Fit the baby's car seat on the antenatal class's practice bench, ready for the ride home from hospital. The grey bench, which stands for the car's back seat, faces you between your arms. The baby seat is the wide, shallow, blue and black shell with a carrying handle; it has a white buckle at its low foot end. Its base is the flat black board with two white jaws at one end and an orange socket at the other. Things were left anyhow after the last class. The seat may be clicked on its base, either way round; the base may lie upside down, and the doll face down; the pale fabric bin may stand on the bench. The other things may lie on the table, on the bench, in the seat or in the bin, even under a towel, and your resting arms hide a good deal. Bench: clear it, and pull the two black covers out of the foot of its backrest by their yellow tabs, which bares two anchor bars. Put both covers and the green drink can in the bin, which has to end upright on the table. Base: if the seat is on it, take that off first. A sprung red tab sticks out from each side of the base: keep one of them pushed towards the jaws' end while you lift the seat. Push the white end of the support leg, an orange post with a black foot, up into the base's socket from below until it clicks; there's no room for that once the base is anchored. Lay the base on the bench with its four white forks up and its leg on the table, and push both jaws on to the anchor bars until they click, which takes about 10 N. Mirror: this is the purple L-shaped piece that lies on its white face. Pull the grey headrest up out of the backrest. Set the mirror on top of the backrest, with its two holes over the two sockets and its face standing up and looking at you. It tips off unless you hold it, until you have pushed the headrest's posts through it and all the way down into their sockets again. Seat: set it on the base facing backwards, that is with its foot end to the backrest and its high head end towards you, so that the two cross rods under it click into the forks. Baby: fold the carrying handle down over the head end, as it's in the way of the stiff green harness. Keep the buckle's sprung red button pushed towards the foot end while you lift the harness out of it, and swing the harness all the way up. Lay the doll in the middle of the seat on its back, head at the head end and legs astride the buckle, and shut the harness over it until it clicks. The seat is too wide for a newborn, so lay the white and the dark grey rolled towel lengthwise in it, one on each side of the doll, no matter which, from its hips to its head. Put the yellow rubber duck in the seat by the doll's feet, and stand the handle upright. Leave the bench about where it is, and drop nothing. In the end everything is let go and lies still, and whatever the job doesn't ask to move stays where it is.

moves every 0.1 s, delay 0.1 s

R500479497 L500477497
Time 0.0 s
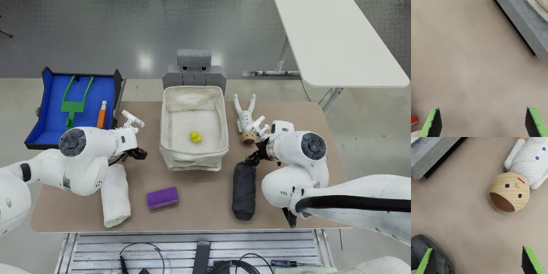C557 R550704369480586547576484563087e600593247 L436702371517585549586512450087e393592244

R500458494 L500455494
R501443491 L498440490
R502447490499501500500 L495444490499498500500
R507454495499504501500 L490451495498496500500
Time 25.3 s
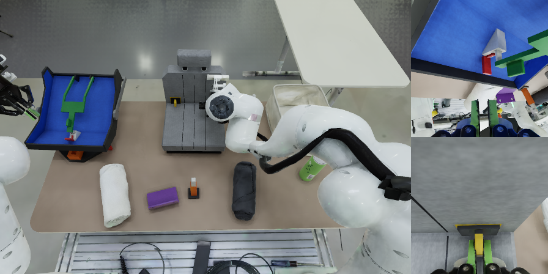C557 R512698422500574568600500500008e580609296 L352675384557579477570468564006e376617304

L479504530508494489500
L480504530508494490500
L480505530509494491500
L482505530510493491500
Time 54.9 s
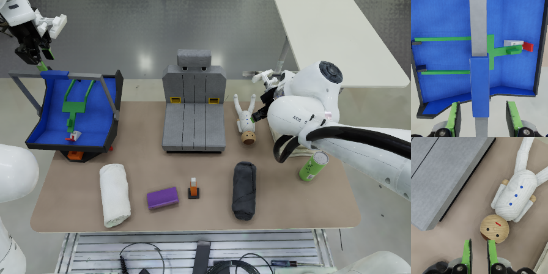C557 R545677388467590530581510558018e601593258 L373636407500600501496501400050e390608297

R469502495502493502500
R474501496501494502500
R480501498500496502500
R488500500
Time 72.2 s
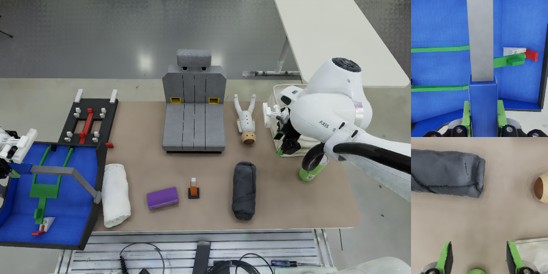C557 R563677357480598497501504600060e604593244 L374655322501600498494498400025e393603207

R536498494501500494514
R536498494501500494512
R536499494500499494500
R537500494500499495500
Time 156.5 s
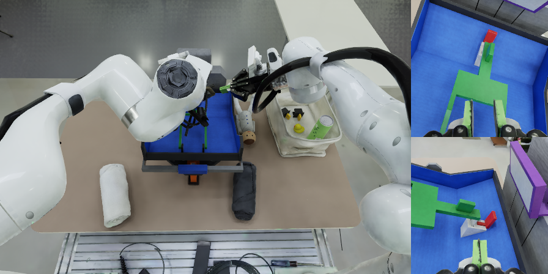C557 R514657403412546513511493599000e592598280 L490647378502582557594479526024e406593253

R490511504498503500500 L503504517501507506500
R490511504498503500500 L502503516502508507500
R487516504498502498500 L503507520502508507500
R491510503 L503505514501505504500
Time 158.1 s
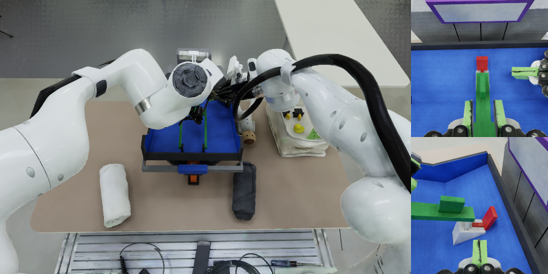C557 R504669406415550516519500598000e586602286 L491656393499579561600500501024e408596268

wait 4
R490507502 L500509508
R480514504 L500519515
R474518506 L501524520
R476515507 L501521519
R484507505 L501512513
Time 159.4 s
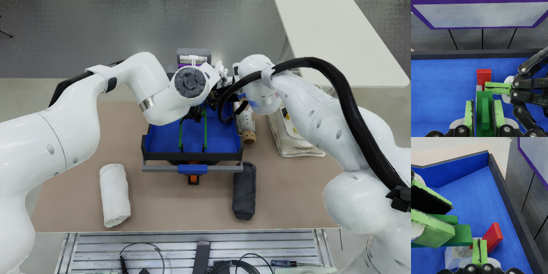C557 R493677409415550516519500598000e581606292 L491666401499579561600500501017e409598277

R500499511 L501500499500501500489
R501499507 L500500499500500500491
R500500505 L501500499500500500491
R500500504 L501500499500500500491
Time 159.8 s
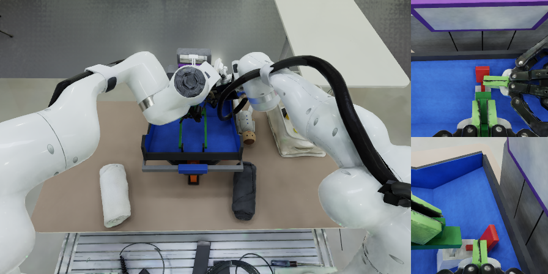C557 R492676411415550515518500598000e580607294 L491666402499579561600500501009e409598277

R500500504
R500501504 L501495499
R500501504 L501491499
R500501504 L501488499
R500500504 L501492498501500500491
R500500504 L501494498
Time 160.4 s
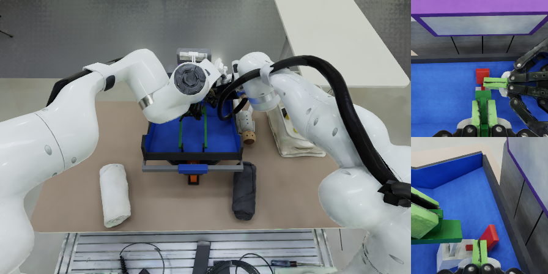C557 R492676411415550515518500598000e580607294 L491663402499579561600500501009e409598276

R500501504 L501494498
R501501504 L501492499
R501501504 L501491499
R501501504 L501494499
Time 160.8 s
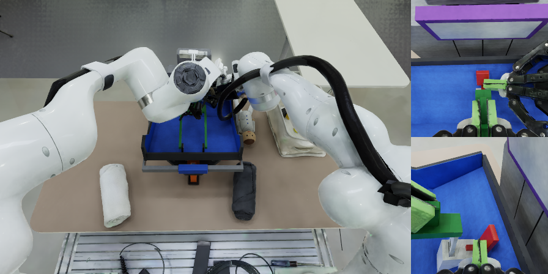C557 R492676411415550515518500598000e580607294 L491661402499578562600500501009e409598275

R501501504 L501497499
R501501504 L501499499
R501501504 L501499499
R501501504
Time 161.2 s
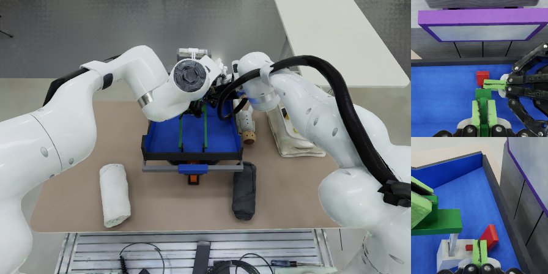C557 R492676411415550515518500598000e580607294 L491660402499578562600500501009e409598275

R501501504
R501501504
R501501504
R501501504
R501501504
R501501504
R501501504
R501501504
R501501504
R505498496
R509496489
R520489486
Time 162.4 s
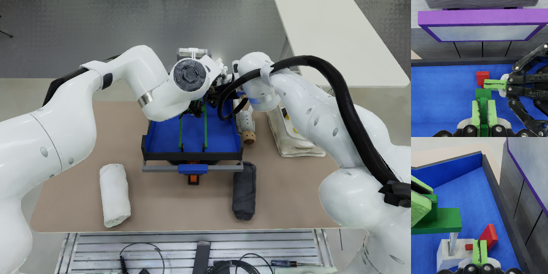C557 R493676410415550516518500598000e581607293 L491660401499578562600500501009e409598275

R528484487
R527485491 L499486498501500500491
R521490491 L499471495502500500491
R516492492499500499500 L499460492503500500491
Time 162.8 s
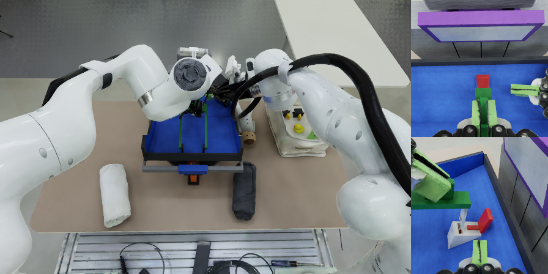C557 R503670407415550517519500598000e586602287 L491657401500578563600500501009e409598274

R511494494 L499474494
R513492494497503498514 L499481492501500500491
R514492494494507497508 L499477489
R518490494494508496505 L498465484502500500491
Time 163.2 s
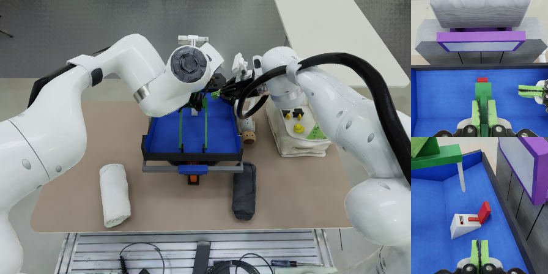C557 R509667407417552518523503597007e588600284 L491645398500576565600499501009e409596269

R511492494496505497500 L498476488
R512497496495506497508 L498483488502500501491
R515498497494508496508 L499482486
R520492496493509495506 L498471478502500501491
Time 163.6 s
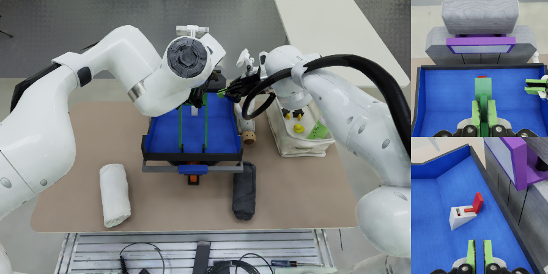C557 R515664406421558523533508594013e590598279 L491634393500574567600500501009e408594263

R513493494495505497500 L498480483
R515499497495506496508 L498486485501500500491
R520502498492510495508 L498485483501500500491
R521498498493509495506 L498482479
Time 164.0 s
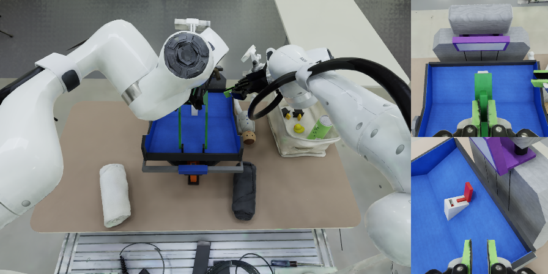C557 R522662406428564526544514588021e592597276 L491625385500573569600500501009e407593256

R522499496493510495507 L498481474502500500491
R527508499490513494508 L498485476502500500491
R531514500489515492515 L498485471503500500491
R528514499489514493508 L497485467
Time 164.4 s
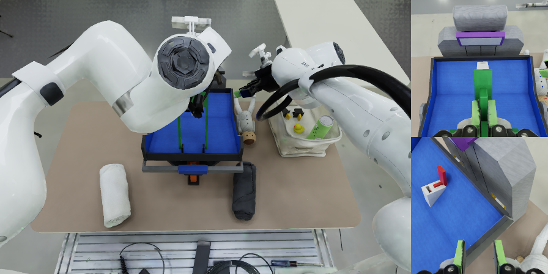C557 R533663407438573530561520577032e594596273 L491617375500570571600500500009e406593247

R525521500489514493515 L498489468502500500491
R522525501489514493508 L498491469
R518528501489514493514 L497494468502500500491
R516529501490514493507 L497495465502500500491
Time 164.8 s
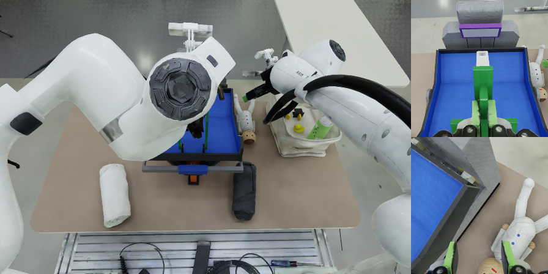C557 R543672408453583529578524558048e594596274 L491611361500568573600500500009e403593236

R513529501490514493514 L497499466503500500491
R511531501489515493508 L497501466
R507531500489515493516 L497504467502499500491
R507530500489513493511 L497505468
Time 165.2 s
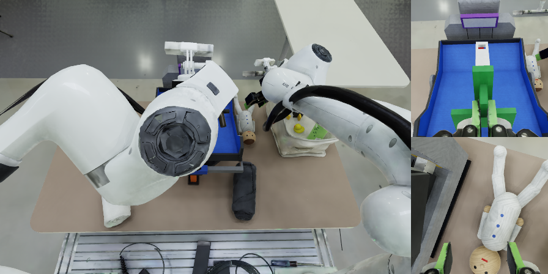C557 R548685409467591525590523536062e592598279 L491609346500566575600500500009e400595225

R503517499494508495508 L498505481
R503516500494507496518 L498503495
R502517498493509496516 L498502506
R503522499493509495513 L498502506
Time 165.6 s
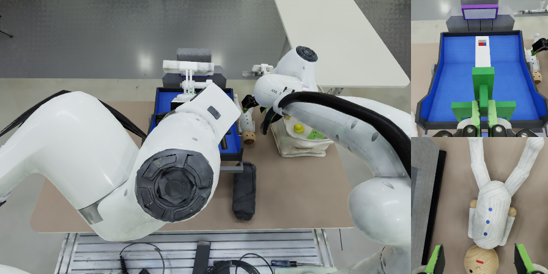C557 R550693409477595519596519520079e589600284 L491610338500565576600500500009e397597219

R500512501497504497500 L498502505
R501507498497503498500 L498502505
R502507497496504498500 L498502505
R501511498496504498500 L498502504
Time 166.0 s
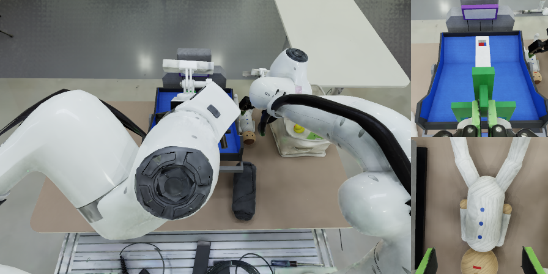C557 R551699410482597515598516511087e587602287 L491610338500565576600500500009e397597219

R499510500497504498500 L498502504
R501507499497504498500 L498502504
R501506498497503498500 L498502504
R500507498497503498500 L498502504
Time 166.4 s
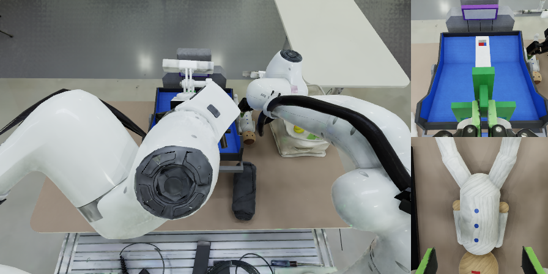C557 R551702410486598512599514505087e585604290 L491610338500565576600500500009e397597219

R501507498497502498500 L499502504
R501504498 L499502504
L498502504
L498502503
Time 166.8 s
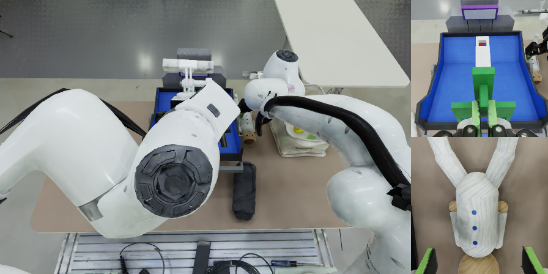C557 R551704410488599510599512502087e584605291 L491610339500565576600500500009e398597219

L498502503
L498502503
L498502503
L498502503
L498502503
L498502503
L498502503
L498502503
L498502503
L498502503
R498511502 L498502503
R496522504 L498502503
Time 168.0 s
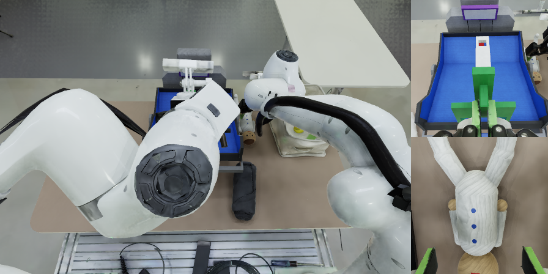C557 R551705409488599509599512502087e584605292 L491610339500565576600500500009e398597219

R494531506 L498502503
R494530506 L498502503
R496524504 L498502503
R496521504 L498502503
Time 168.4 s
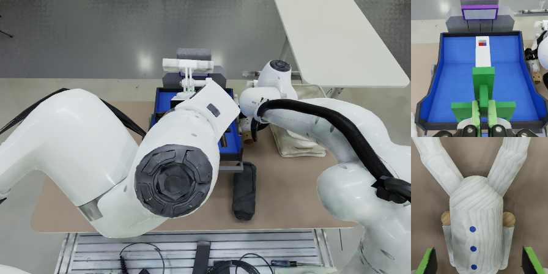C557 R550716410489599509599511502087e581608296 L491610339500565576600500500009e398597219

R496517503 L498502503
R497514503 L498502503
R498506502501500501460 L498502503
R499502502501500501460 L498502503
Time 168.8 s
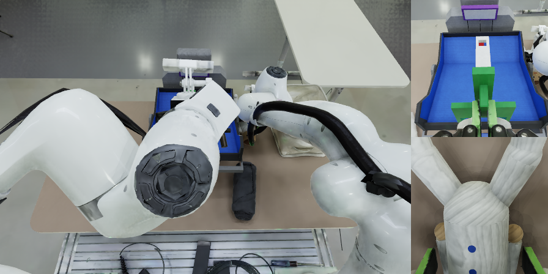C557 R549722411489599509599511502086e580610298 L491610339500565576600500500009e398597219

R499500501500500501460 L498502503
R499500500499500501460 L498502503
R499500500500500501460 L498502503
R499500500500500501460 L498502503
